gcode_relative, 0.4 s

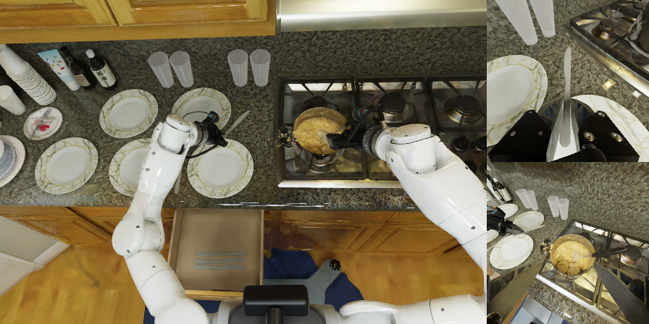R 528 -216 310, 65 28 -70, 39 -92 0, 84. L 676 164 82, 49 -39 -78, -63 -77 -2, 11. Camera 0 6 1144, 46 7 -88, 0 -100 -8

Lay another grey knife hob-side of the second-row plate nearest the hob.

T2 G91 G1 X42.6 Y-15.3 Z-11.3 A-0.5 B-0.1 C16.3 S0.0
